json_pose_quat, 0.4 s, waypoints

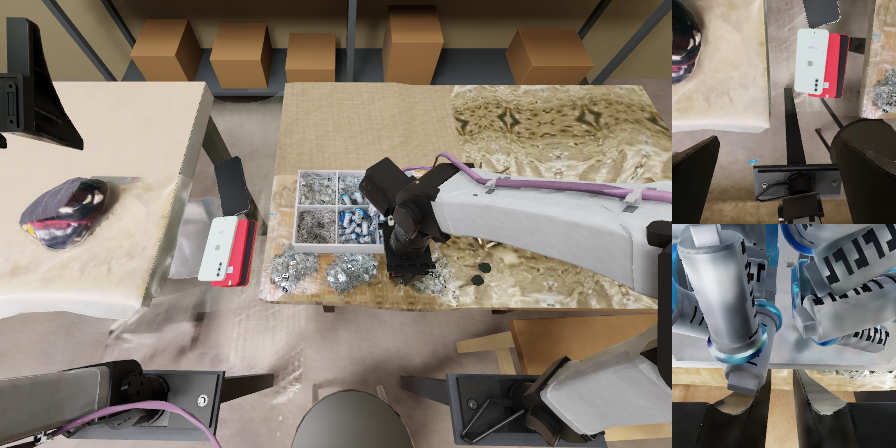R 203 -118 16, 2 -1 -100, 6 -100 1, 16. L 279 339 317, 47 -1 -88, -2 -100 0, 87. Camera 50 -3 571, 43 1 -90, 1 -100 -1
{"right": {"position": [0.203, -0.118, 0.016], "rotation": [0.007, 0.999, 0.032, 0.009], "gripper": 0.016}, "left": {"position": [0.279, 0.339, 0.317], "rotation": [0.005, 0.970, -0.010, 0.244], "gripper": 0.087}}

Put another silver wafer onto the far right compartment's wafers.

{"right": {"position": [0.203, -0.118, 0.018], "rotation": [0.007, 0.999, 0.033, 0.009], "gripper": 0.013}}
